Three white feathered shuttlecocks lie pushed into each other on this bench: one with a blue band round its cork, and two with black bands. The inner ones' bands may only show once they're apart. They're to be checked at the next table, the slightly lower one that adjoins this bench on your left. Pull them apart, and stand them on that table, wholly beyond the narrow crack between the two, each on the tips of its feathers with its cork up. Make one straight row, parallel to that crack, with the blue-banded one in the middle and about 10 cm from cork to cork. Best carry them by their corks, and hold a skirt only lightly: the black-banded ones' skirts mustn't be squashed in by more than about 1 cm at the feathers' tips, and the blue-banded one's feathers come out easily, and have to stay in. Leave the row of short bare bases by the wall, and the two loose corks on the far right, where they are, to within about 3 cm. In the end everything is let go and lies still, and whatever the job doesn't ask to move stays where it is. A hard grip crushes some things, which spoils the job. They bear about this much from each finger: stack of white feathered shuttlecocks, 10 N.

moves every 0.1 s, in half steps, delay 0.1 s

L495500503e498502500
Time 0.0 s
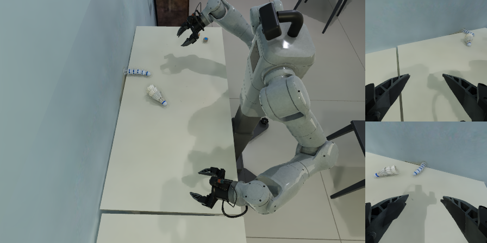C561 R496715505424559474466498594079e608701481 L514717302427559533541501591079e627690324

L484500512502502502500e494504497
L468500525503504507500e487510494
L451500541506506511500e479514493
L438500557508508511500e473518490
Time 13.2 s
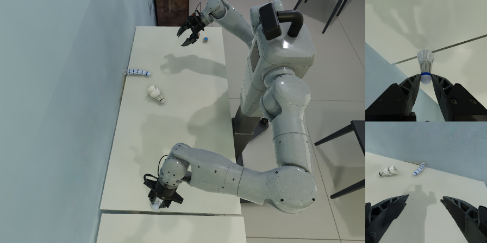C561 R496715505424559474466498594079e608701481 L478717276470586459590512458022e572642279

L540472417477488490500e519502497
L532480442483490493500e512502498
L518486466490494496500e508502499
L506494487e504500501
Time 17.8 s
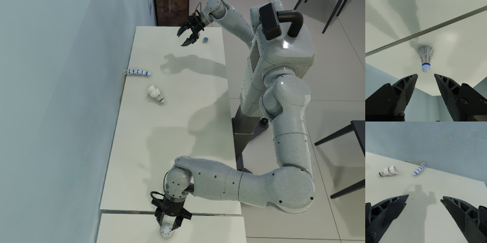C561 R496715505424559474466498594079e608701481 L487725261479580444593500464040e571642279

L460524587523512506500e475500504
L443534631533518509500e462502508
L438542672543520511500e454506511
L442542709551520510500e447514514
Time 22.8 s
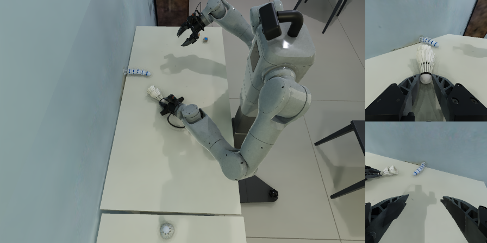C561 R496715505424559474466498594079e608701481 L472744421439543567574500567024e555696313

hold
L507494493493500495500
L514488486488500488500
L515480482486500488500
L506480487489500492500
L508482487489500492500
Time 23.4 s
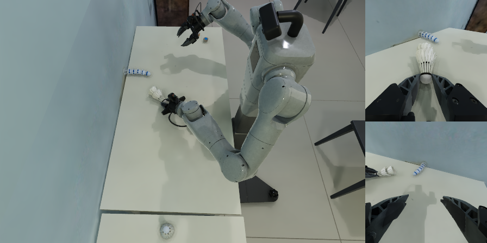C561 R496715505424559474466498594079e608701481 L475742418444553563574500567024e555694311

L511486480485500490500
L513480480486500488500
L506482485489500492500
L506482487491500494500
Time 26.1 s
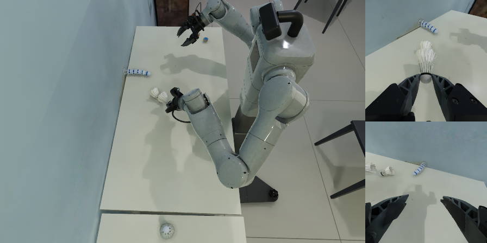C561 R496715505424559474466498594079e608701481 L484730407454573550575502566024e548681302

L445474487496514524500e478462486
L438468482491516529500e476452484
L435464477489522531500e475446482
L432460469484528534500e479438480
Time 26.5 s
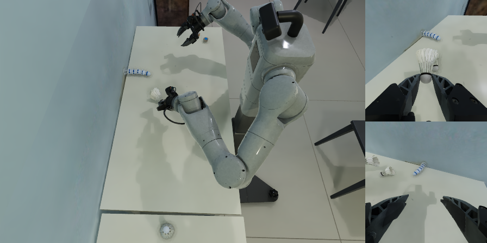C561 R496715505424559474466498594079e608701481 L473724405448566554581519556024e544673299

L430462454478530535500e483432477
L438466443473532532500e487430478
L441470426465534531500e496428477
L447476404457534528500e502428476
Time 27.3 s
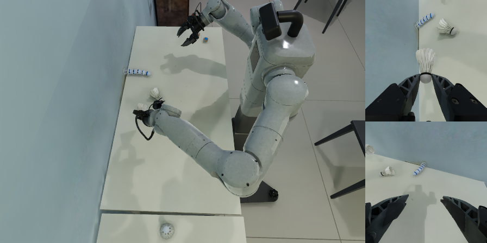C561 R496715505424559474466498594079e608701481 L452715372448573544578561489024e543647290

L478484300437512502500e532450479
L487476291438504496500e533458481
L497468291440498494500e533466483
L505462302444494493500e533472485
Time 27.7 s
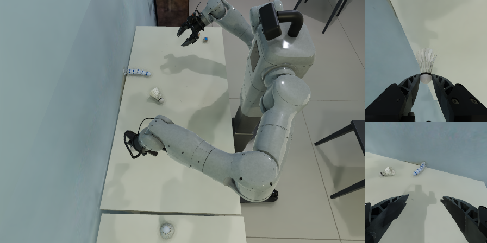C561 R496715505424559474466498594079e608701481 L449712331451587510576548456024e549637286

L515460316451490492500e530480489
L521460343459490491500e526484490
L525464372469490493500e522490491
L521472408477490494500e515494494
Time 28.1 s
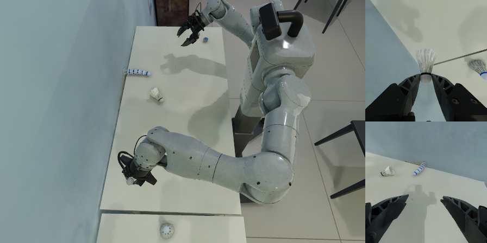C561 R496715505424559474466498594079e608701481 L452705299456588481580528448024e554634284

L513484445486494496500e509496497
L503494480e502498498
L501498492
hold
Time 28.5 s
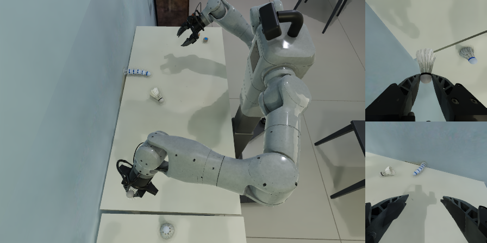C561 R496715505424559474466498594079e608701481 L455702287460586470583520448024e557633283

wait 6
L503546470492496497500e489504504
L514640399473490490500e463518514
L542706341456492481500e446534522
L558674355459498479500e456534519
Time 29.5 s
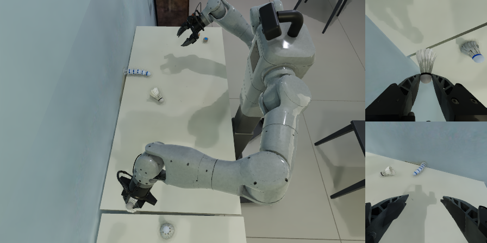C561 R496715505424559474466498594079e608701481 L455717274463583458585512449024e553634284

L538582429480500489500e480518509
L508520485
L497500504
hold
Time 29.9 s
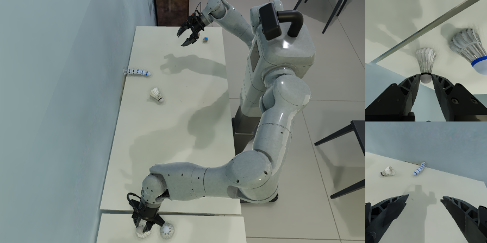C561 R496715505424559474466498594079e608701481 L461733260469579447586500449024e548638286

hold
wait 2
L500500500500500500516
L498500500500500500516
L498500500500500500510
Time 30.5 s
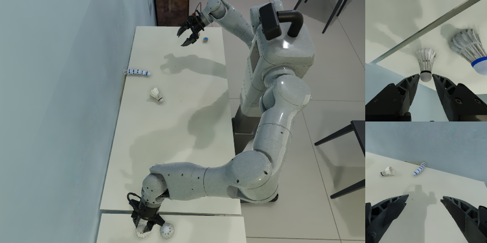C561 R496715505424559474466498594079e608701481 L461733260469579447586500449034e548638286

hold
hold
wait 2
L501490504
L505478507
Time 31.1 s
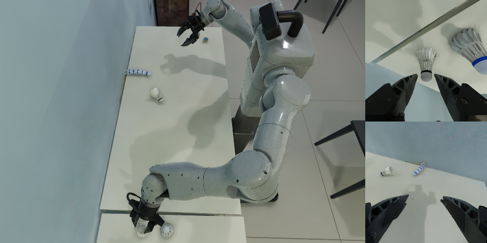C561 R496715505424559474466498594079e608701481 L461733260469579447586500449040e548638286

L505470509
L505470509
L501478506
L500490502
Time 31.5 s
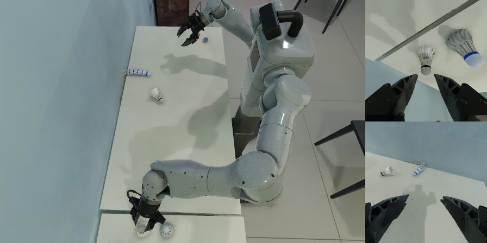C561 R496715505424559474466498594079e608701481 L462729261469579447586499449040e551637285

hold
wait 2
L496502514504500501500e498500500
L485514552514504504500e493504503
L474532609529508507500e489508506
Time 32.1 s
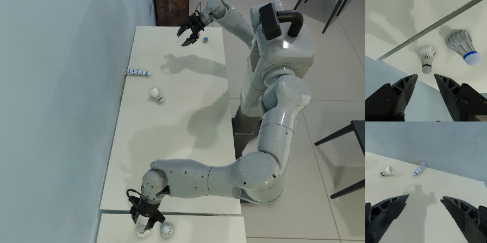C561 R496715505424559474466498594079e608701481 L461728264468580449586502449040e551637285

L470542663543510509500e482514509
L467540705553510511500e478518511
L474532739563510510500e476524512
L486518761569508509500e475528514
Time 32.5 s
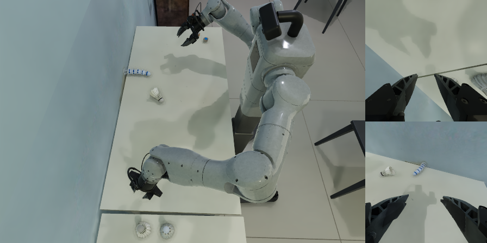C561 R496715505424559474466498594079e608701481 L455735299460589479582525449040e547639287

L501500768572504506500e475534516
L516480764573500502500e477538517
L527462747571498499500e481540517
L537448723567496497500e483540516
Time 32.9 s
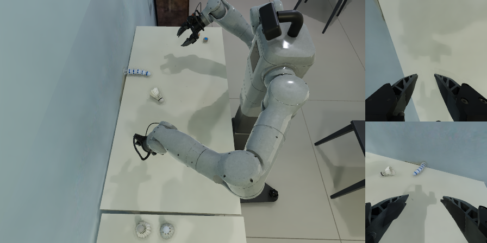C561 R496715505424559474466498594079e608701481 L456733352456586527580551469040e543646290

L540442691560492491500e488538514
L540442654552492490500e490536515
L535446621542494491500e494530511
L527460581530494491500e497524508
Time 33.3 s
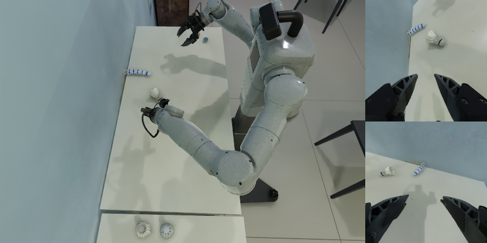C561 R496715505424559474466498594079e608701481 L463721389458571557584554496040e540653292

L516474549517496495500e497514506
L507492517506498499500e500506502
L503500505
hold
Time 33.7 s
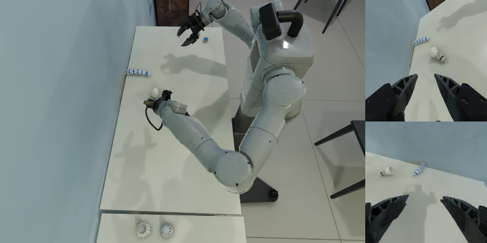C561 R496715505424559474466498594079e608701481 L466717397459565563586551503040e540655294

hold
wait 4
L500504510504500499500e497506504
L502516537517496495500e492526513
L507534568531488487500e489554529
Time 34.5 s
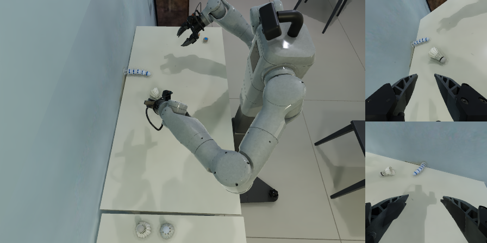C561 R496715505424559474466498594079e608701481 L466717399458563565586551506040e540658295

L512552587542478480500e494580539
L514564591549470475500e502598549
L518578578548462469500e518606553
L517588557542454464500e532604554
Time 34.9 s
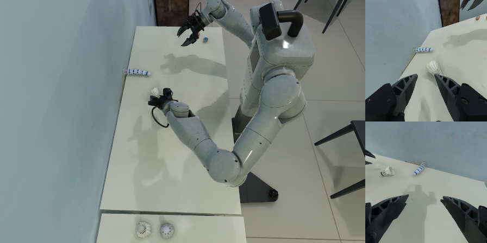C561 R496715505424559474466498594079e608701481 L467726416453547574588533535040e539672302

L521590536536454463500e541592549
L521580520527462470500e542572539
L515556506515476480500e530544525
L508524503506490491500e513518510
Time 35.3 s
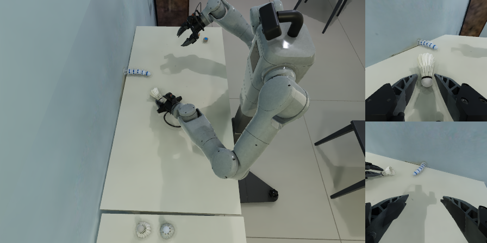C561 R496715505424559474466498594079e608701481 L470742422442542569577503563040e546689311

hold
L498498502
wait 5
L498498500500500500495
L498498500500500500495
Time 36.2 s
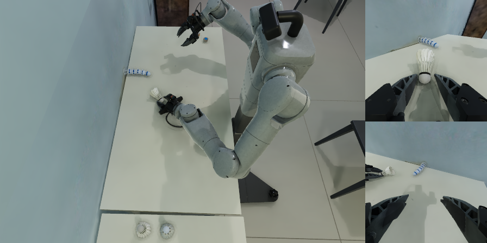C561 R496715505424559474466498594079e608701481 L471744422441543568575500566040e547691312

L498498500500500502495
L500500500500500500495
L502500500500500500495
L502500500500500500495
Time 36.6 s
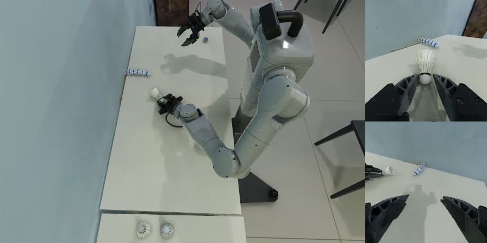C561 R496715505424559474466498594079e608701481 L470744422441543568575500566032e547691312

L500500500500500500495
L500502500500500500495
L500500500500500500495
L500500500
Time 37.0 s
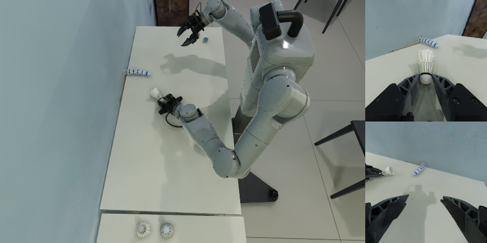C561 R496715505424559474466498594079e608701481 L470744422441543568575500566025e547690312

hold
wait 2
L505490497494500497500
L507480493491500492500
L506468491491500492500
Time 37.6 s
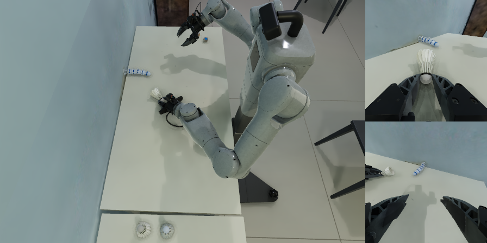C561 R496715505424559474466498594079e608701481 L471743422442546567575500566024e547690311

L501468492491500492500
L503468492493500495500
L504466490493500495500
L506468491493500493500
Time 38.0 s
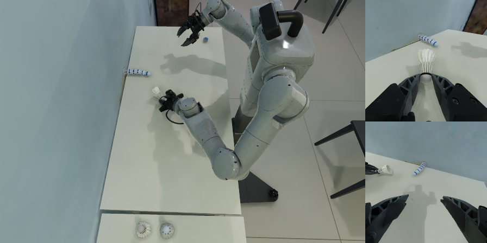C561 R496715505424559474466498594079e608701481 L473738420445554564575500566024e545687309

L503466492493500495500
L501472492492500497500
L499482496
L496492497
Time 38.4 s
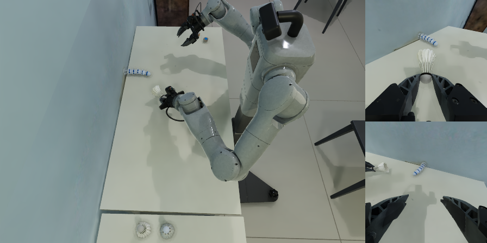C561 R496715505424559474466498594079e608701481 L474733419447559561576500565024e544685308

hold
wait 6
L499498494e503498496
L492496476497502504500e509492483
L485492453494504511500e517482468
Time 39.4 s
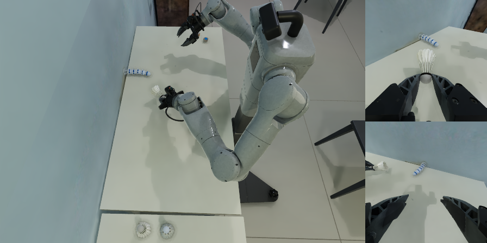C561 R496715505424559474466498594079e608701481 L474733418447559561575501566024e544685308

L481492428492508515500e526472453
L482490408485512518500e536462443
L484488386478514521500e543450436
L494486371472518520500e551438433
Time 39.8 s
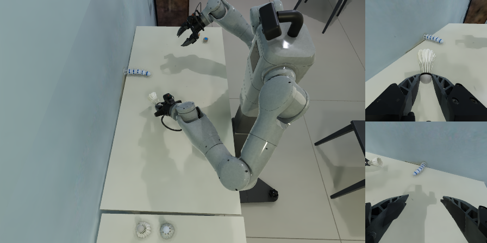C561 R496715505424559474466498594079e608701481 L470730401444558560579516559024e550677297

L507490357465522519500e557428432
L517492345457524515500e565418437
L531496333450526510500e567410446
L543496323442528507500e572402455
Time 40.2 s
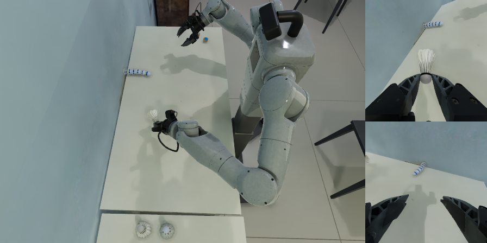C561 R496715505424559474466498594079e608701481 L472728371446567552584540536024e562662285

L555496310435526500500e572396467
L564490304430522493500e570396479
L569478300427520488500e568400491
L572464303430516485500e565402500
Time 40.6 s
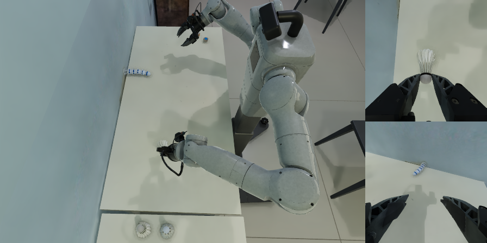C561 R496715505424559474466498594079e608701481 L483727331455586523589546497024e577641278

L573452311432512483500e557404509
L573442325436506482500e552416516
L567438351442502483500e542430519
L556440381452500486500e533444520
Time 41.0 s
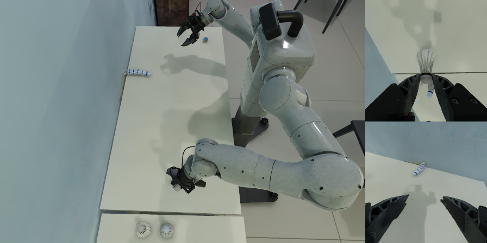C561 R496715505424559474466498594079e608701481 L498716293467593482592527473024e588624280

L544452418465500488500e524458516
L526470453481500493500e513476510
L511490483492500497500e505490505
L504500499
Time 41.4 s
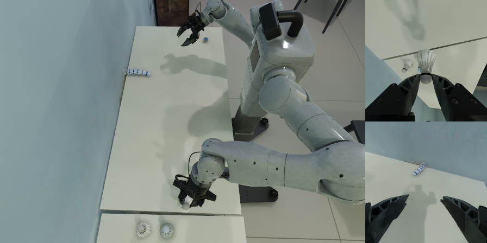C561 R496715505424559474466498594079e608701481 L505708278473588462594515468024e592616283

hold
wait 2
L502512490498500498500e494504497
L504540464490500496500e481516491
L512576437481498493500e466532486
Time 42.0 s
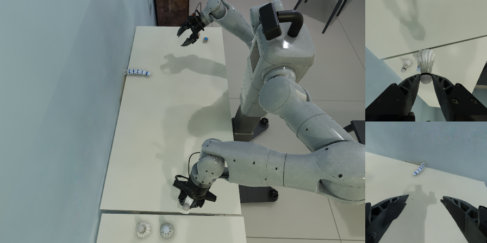C561 R496715505424559474466498594079e608701481 L505709276473588460594514468024e591617282

L526604427475498490500e456546483
L533610430476502488500e458552483
L539598446480504489500e467546489
L530566466485502492500e479532493
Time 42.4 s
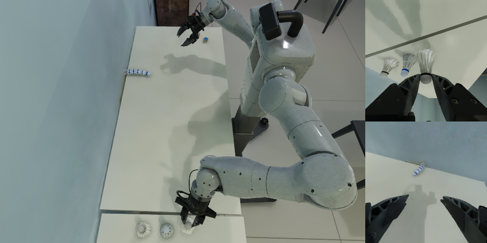C561 R496715505424559474466498594079e608701481 L508727262476580445594504465024e584625280

L518532487495500495500e490514496
L507510497
hold
hold
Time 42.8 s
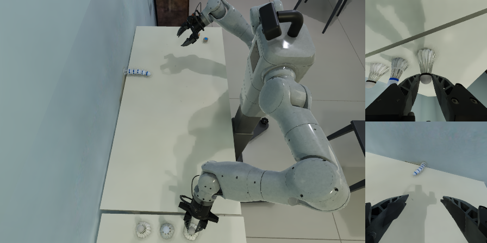C561 R496715505424559474466498594079e608701481 L511733259478579442593500464024e582628279

hold
L502500498500500500516
L500500498500500500516
L500500498500500500510
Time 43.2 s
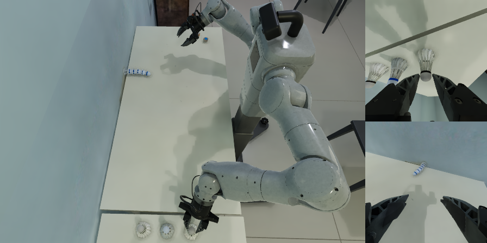C561 R496715505424559474466498594079e608701481 L511733259478579442593500464030e582628279

hold
hold
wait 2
L501488504
L503478509
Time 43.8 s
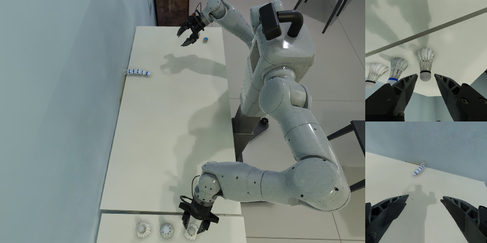C561 R496715505424559474466498594079e608701481 L511733259478579442593500464040e582628279

L502470511
L500468510
L499478506
L498480510
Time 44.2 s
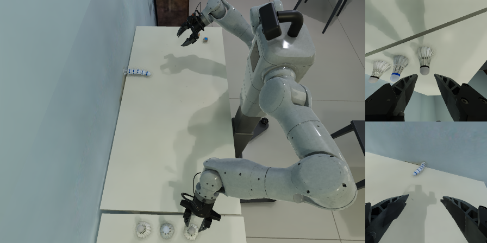C561 R496715505424559474466498594079e608701481 L512728260478579442593499464040e584624280

L504478515
L503472519
L503472519
L501474518
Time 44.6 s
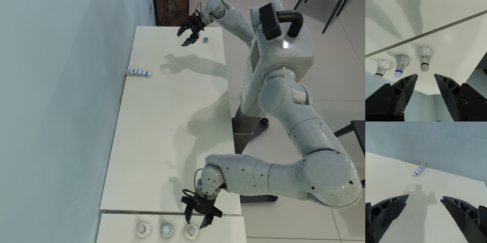C561 R496715505424559474466498594079e608701481 L513724263479579442593499464040e585621280

L502478514
L499488508
L498494502
hold
